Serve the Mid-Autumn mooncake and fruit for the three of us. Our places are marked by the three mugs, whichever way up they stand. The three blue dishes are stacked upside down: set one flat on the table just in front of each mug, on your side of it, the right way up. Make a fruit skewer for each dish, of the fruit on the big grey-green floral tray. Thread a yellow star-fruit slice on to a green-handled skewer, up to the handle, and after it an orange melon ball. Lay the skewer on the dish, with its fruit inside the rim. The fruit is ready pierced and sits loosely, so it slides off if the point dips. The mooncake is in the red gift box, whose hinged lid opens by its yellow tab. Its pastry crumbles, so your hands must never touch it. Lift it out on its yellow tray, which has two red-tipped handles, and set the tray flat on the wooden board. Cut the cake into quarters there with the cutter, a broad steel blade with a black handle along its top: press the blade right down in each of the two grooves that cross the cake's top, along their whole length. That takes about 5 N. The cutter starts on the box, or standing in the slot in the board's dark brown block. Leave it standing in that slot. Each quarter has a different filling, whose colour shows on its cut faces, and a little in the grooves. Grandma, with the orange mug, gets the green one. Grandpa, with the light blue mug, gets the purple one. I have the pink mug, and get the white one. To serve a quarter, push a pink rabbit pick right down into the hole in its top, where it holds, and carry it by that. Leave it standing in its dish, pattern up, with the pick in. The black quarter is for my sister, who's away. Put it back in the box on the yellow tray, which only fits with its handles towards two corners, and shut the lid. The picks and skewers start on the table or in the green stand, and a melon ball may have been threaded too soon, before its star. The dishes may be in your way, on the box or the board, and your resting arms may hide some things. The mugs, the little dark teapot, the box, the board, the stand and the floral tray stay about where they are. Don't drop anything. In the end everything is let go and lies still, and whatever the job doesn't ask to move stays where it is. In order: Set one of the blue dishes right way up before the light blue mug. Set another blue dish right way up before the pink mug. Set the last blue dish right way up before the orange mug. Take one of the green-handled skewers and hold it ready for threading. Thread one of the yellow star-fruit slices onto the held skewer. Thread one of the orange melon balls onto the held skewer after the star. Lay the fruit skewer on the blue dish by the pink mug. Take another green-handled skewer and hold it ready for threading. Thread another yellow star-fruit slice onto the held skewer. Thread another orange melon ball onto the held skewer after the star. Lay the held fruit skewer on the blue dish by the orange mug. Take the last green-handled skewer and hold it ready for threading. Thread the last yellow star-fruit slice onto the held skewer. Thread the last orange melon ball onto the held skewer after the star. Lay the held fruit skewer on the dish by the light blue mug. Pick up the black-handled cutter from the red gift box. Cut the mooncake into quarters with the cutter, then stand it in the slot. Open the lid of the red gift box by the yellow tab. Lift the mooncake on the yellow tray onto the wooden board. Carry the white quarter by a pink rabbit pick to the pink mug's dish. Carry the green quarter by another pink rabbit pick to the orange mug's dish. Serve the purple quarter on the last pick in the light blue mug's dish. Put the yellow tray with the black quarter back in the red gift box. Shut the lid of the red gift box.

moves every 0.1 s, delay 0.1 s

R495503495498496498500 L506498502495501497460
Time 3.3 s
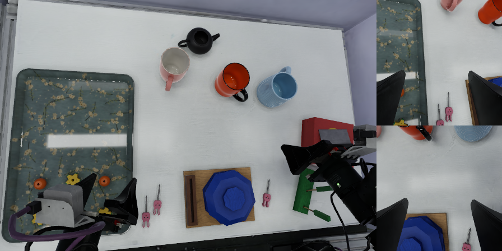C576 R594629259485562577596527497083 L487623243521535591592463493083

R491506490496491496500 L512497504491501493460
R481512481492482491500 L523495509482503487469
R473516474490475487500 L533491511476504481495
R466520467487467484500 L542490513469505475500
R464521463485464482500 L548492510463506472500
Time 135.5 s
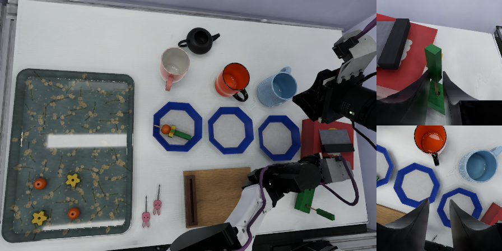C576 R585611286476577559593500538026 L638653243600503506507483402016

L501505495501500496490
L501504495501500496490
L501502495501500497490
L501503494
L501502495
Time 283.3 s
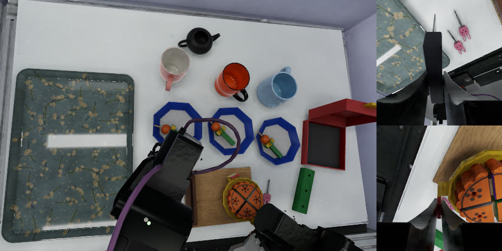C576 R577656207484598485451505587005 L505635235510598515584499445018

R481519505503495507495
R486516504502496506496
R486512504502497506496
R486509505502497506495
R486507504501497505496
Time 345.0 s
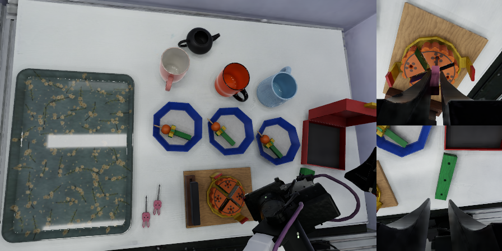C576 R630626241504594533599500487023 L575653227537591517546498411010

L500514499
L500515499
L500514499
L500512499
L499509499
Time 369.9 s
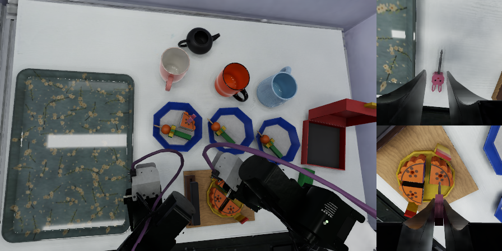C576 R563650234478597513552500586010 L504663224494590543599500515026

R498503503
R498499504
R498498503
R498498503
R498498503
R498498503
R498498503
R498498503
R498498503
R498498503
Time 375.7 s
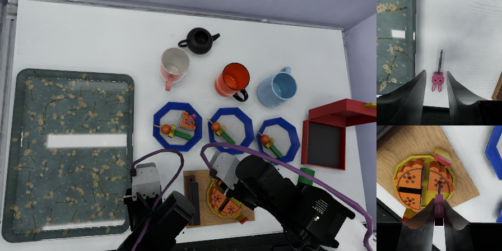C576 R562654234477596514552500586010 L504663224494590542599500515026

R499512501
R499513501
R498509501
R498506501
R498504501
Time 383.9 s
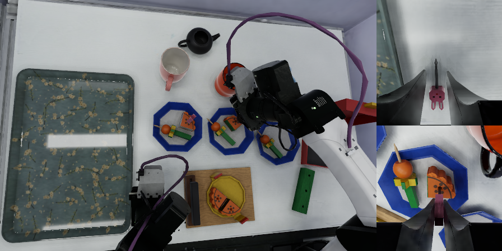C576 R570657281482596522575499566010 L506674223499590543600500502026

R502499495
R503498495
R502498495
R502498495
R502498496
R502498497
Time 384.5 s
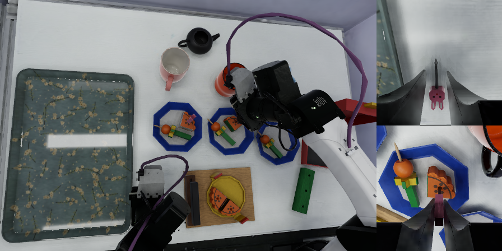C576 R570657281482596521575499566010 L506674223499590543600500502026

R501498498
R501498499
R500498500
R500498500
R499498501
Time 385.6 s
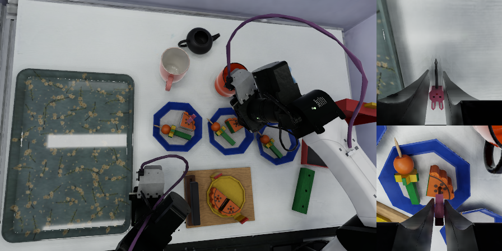C576 R571657280483597520575500566036 L506674223499590543600500502003

R500498502
R500499502
hold
hold
hold
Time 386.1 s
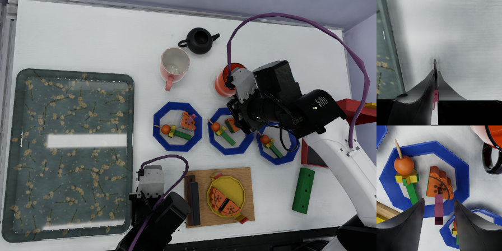C576 R570656280482596521575500566038 L506674223499590543600500502004

hold
R501491500
R501480500
R502465498501499499500
R503460494501499498500
R507457478505494495500 L500490500
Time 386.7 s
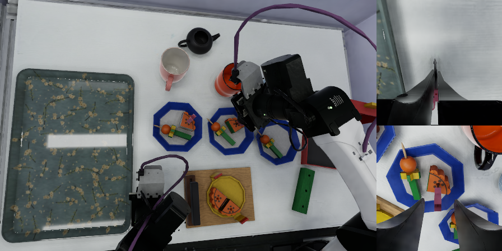C576 R569645282480595526575498566038 L506674223499590543600500502004

R510454465511489493500 L500480500
R509448450518482490500 L506463503495500496498
R505439448527478490500 L515448508491500492498
R490449449533474488500 L527446511481498486498
R479468450534473486500 L532454509471496483498
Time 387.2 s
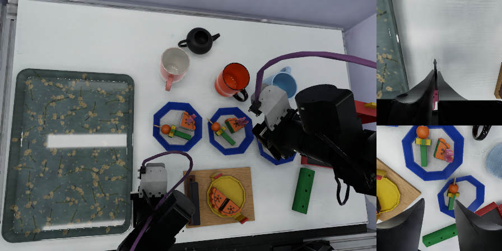C576 R572622261478588541559478578038 L509660227505591541600493503004

R464496453532473482500 L532464503465492484498
R456514457530475480500 L532466499465487484498
R451523461530477480500 L527467494470486487498
R450522460531479481500 L523469493475486489498
R449517458532479483500 L514481490481489492498
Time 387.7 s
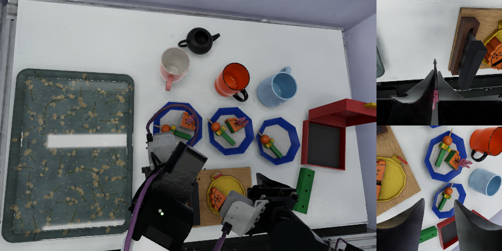C576 R556624235473576559515443581038 L520647233517598513596481520004

R449513455533479484500 L507490490486493495498
R448513454533479484500 L503496491491495497498
R448518453533480483500 L503496496494497497498
R451526466530483483500 L504497500496497497498
R456530479527486485500 L504497501496498497498
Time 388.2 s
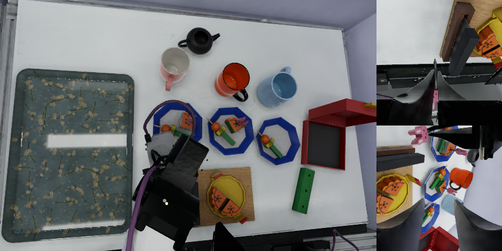C576 R536628210460559570478420555038 L521645230519598504595481526004

R468526503520494490500 L504497501497498497498
R477522519514499495500 L503498501498499498498
R487516519510501498500 L502499500
R494514516507503498500
R498513510506503497500
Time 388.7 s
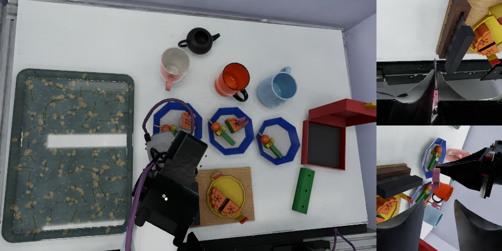C576 R527633211457551574469414541038 L522645230521598502594479528004

R499514507504503497500
R500515506504503497500
R500515506504503497500
R501515506503503496500
R502510505502502497500
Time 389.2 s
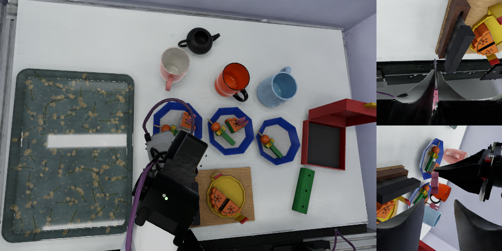C576 R526635212458550576468414539038 L522645230521598502594479528004

R502503503
R502499501
R501498500
hold
R500498499
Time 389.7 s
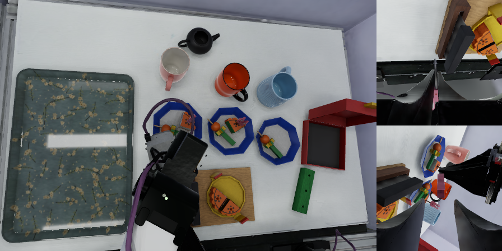C576 R527636213460549577468413538038 L522645230521598502594479528004

R500498499
R498501504
R495503508
R493506513
R491509514
R490513512
R489516509498498499500
R488517508497497498500
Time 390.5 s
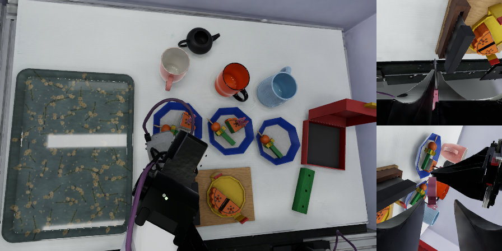C576 R525637219461547579470412537038 L522645230521598502594479528004

R488516507497497499500
R489513504497497499500
R490510501497497500500
R491508498497497500500
R492507497497497500500
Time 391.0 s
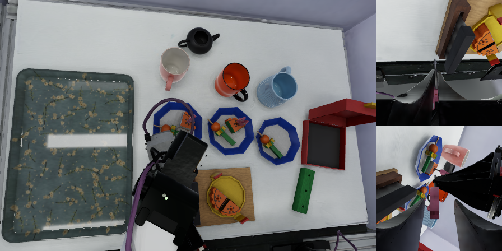C576 R524639221462547579469412537038 L522645230521598502594479528004

R493507498497497500500
R493507498497497500500
R494507498497497500500
R496504499
R497501499
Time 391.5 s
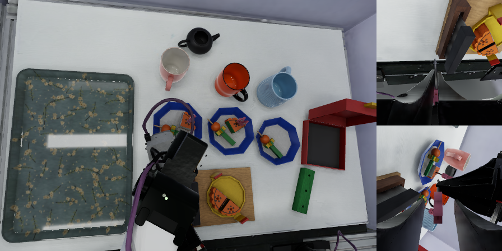C576 R523641221460549577468414539038 L522645230521598502594479528004

hold
hold
hold
hold
R500498500501501500461
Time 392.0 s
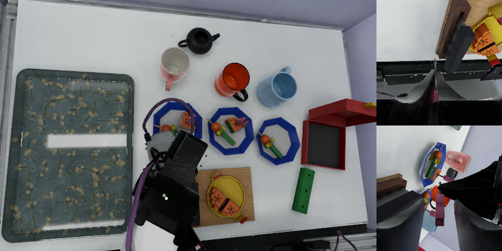C576 R522641220460550577468414539038 L522645230521598502594479528004

R500498500501501500461
R500498500501501500476
R500499500501501500491
R500499500501501500491
R501499500500500500491
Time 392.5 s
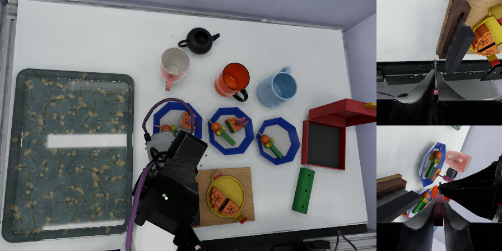C576 R522641221460550577468414539009 L522645230521598502594479528003

hold
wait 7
L500500500500500500522
L500500500500500500522
L500500500500500500519
hold
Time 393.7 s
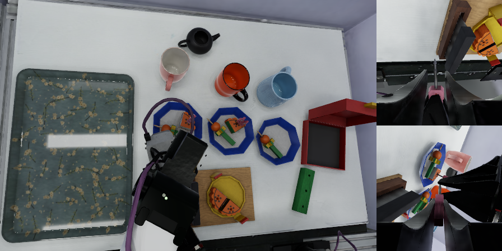C576 R522641221460550577468414539009 L522645230521598502594479528024

hold
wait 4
L496490500
L491481500502500501500
L469476505508503505500
L447476508513506510500
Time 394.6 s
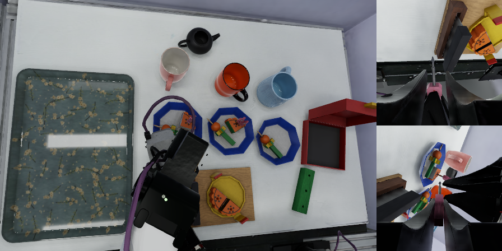C576 R522641221460550577468414539009 L522641232522597505593478528024

R505495494500501501491 L423477511520510515500
R511490487499502501491 L411476514525513519500
R525488496494511507491 L410479512526516521500
R538487507489519512491 L414485511524516523500
R547491519483527516491 L431491512519515520500
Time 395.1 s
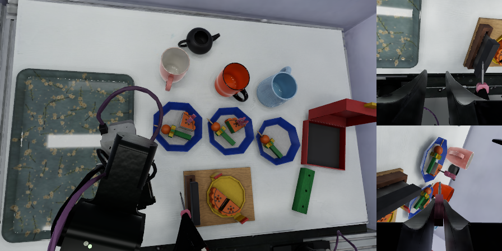C576 R528638219462552577473415545009 L493632237508595530598486516024

R551495527477531518491 L446494513516514517500
R546502522470530517491 L467498510510511512500
R537507510464527516491 L481501506506509509500
R527512495459522513491 L491501503504506506500
R522516486455519511491 L494501502503504505500
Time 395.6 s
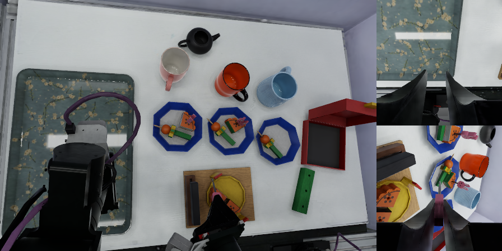C576 R545636230477570568510432573009 L481630240501591541600496505024

R520519481453516510491 L494502500502502504500
R519521478451515509491 L494501500502501504500
R516523477453514508491 L495501500502501503500
R512523476455512508491 L497499500
R505530478464508506491
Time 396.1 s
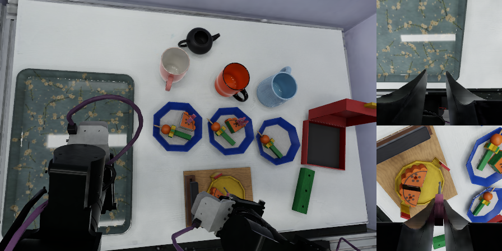C576 R554639229478592531534477591009 L479630240499591542600500503024

R500536481473504503491
R495531484482501501491
R493524488488500500491
R491516494493501501491
R492512497495501501491
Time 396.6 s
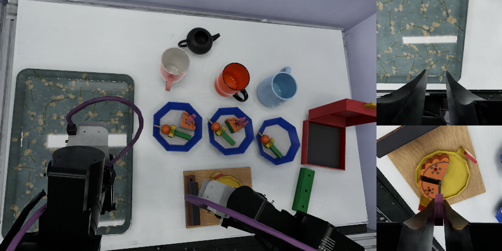C576 R556645224477596514538496592009 L479630240499590543600500503024

R493512498495501500491
R494511499496500500491
R495510499496500499491
R496507500
R498502500
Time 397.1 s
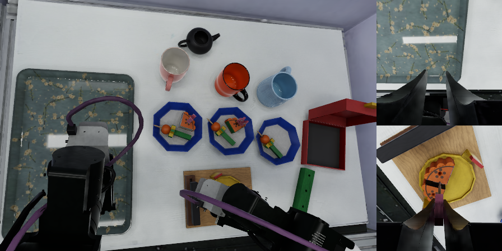C576 R555648224477597510538499592009 L479630240499590543600500503024

hold
R499497502
R500497502
R499497502
R499497501
R499498501
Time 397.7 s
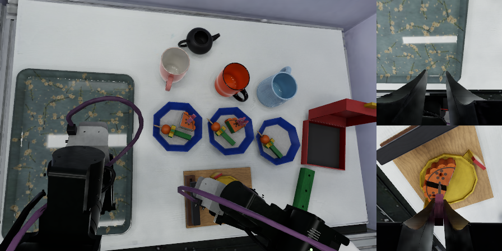C576 R555648224477597509539500592009 L479630240499590543600500503024

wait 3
R500502501500500501491
R499505502500500502491
R499508502
R500510502
R502510499
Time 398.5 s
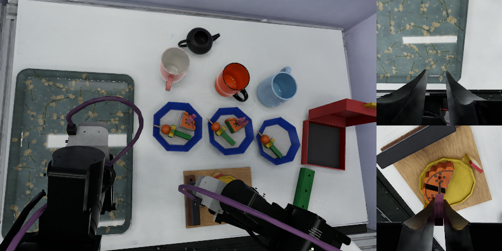C576 R554649225475596510539500592010 L479630240499590543600500503024

R503508498
R502507498
R503506498
R503506498
R503506498
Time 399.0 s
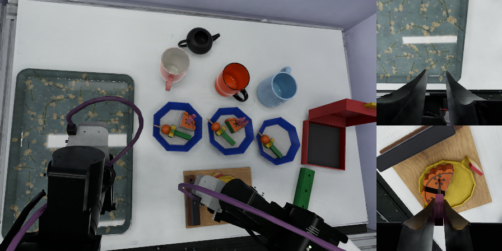C576 R553650225475596510539500592010 L479630240499590543600500503024

R503504498
R502502499
hold
hold
R500498500
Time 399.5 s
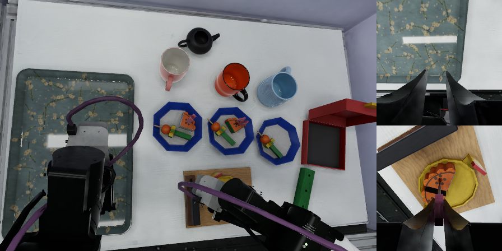C576 R554651224476597509539501592010 L479630240499590543600500503024

R500498500
R500498500
R500498500
R500498500
R500498500
R500498500
R500498500
R500498500
R500498500
R500498500
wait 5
R500502500
R499505500
R499508500
R499512500
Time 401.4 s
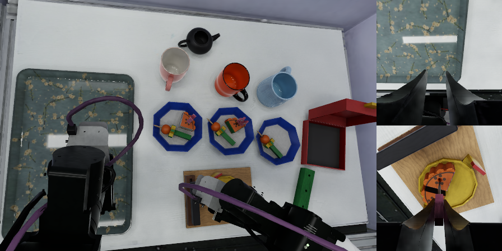C576 R554651225475596510539501592010 L479630240499590543600500503024

R500515500
R499516501
R498516501
R498517501
R498513501
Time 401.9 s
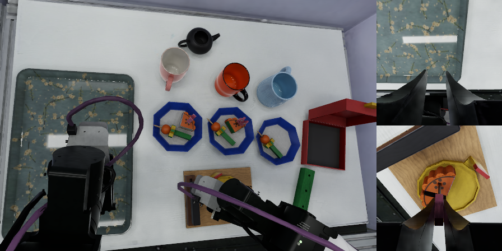C576 R555655224475596510539501592010 L479630240499590543600500503024

R498510501
R499508501
R499507501
R499507501
R499506501
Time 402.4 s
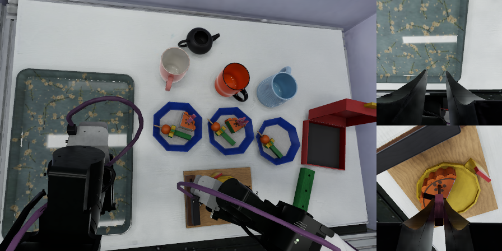C576 R554656224475596510539501592010 L479630240499590543600500503024

R499506500
R500505500
R500505500
R500504500
R500504500
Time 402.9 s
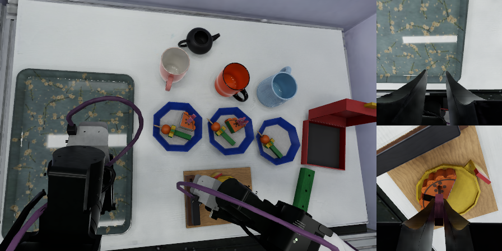C576 R554657225474596510539501592010 L479630240499590543600500503024

R501502499
R501502499
R501493499
R501484499
R501474499
R501465499
R501458499500503499491
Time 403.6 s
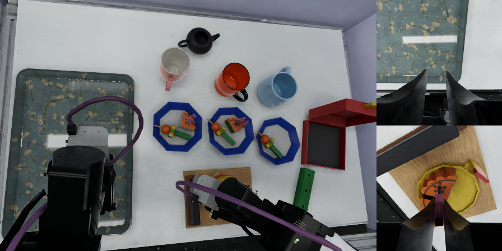C576 R553653225474596510539501592010 L479630240499590543600500503024

R503455497499505499491
R513455504500512498491
R523459511500518497491
R547475525500514496491
R566487536501507496491
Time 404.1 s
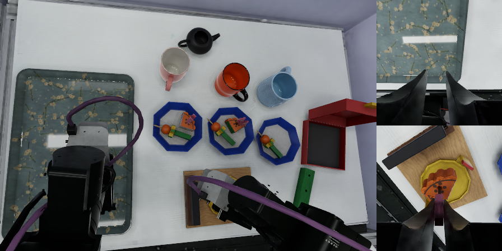C576 R555639229473595513548501588010 L479630240499590543600500503024

R578495542502498497491
R580494540504491498491
R573492538505485501491
R569492537505483501491
R566494537505482501491
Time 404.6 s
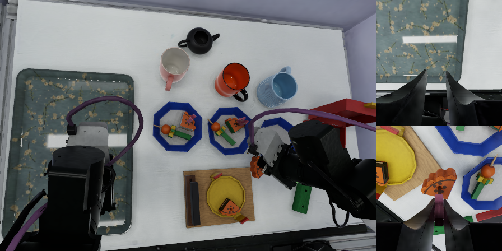C576 R586642251478596516551498586010 L479630240499590543600500503024

R563495536504482501491
R555497534503481501491
R549499534501482501491
R531506525497484501491
R515510515493486501491
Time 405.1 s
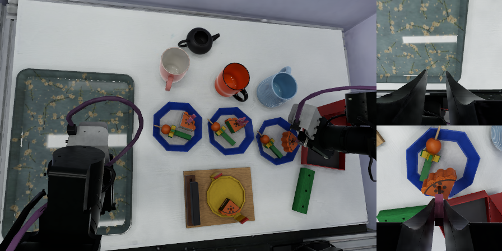C576 R610644267476596516540495591010 L479630240499590543600500503024

R501512503493489501491
R495511497495492502491
R495507493497495502491
R495506493498496502491
R495504494499497502491
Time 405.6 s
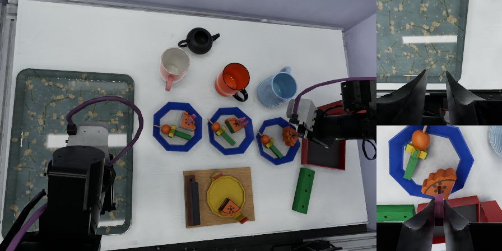C576 R612650269476597508533500595010 L479630240499590543600500503024

R495500496
R495498496
R495496496
R495496495
R494495495
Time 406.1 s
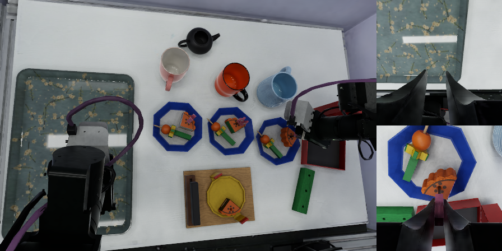C576 R612651269476597508532500595010 L479630240499590543600500503024

R495495495
R497495496
R498496496
R499495497
R499496498
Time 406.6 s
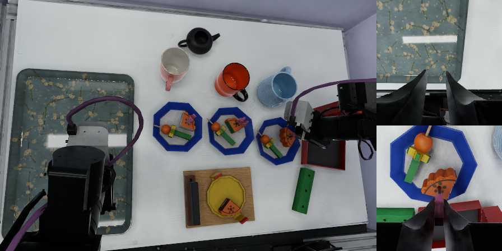C576 R611651269474596508531501595010 L479630240499590543600500503024

R500496499
R500496500
R500496501
R500496501
R499497501
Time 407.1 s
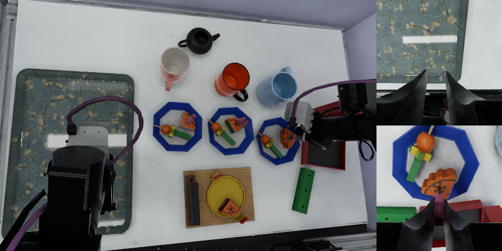C576 R611650268474596508531501595010 L479630240499590543600500503024

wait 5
R501503501
R501507502
R501511501
R501515500
R501517500
R501516501
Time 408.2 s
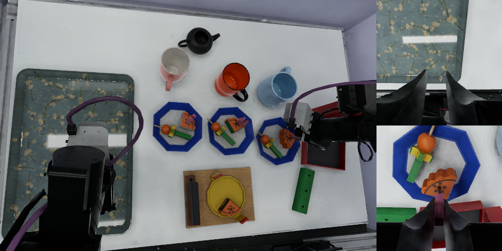C576 R611652268474596507531501595010 L479630240499590543600500503024

R500515502
R501515502
R501513502
R500510502
R501509501
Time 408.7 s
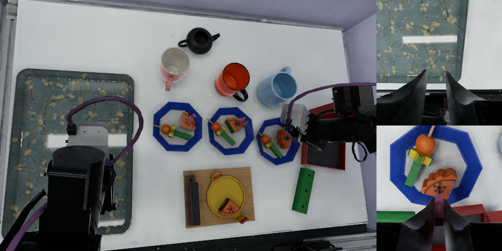C576 R611654268474596508531500595010 L479630240499590543600500503024

R501508500
R501509500
R501508499
R501508499
R501506500
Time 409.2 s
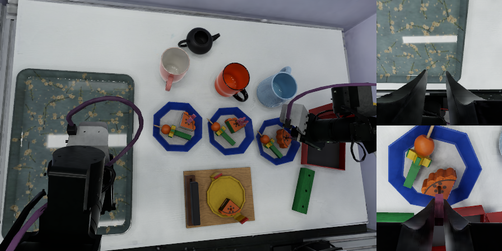C576 R611656268474596508531500595010 L479630240499590543600500503024

R501504501
R501502501
R501502500
R501502500
R501502500
R500502500
R501502500
R501502500
R500502500
hold
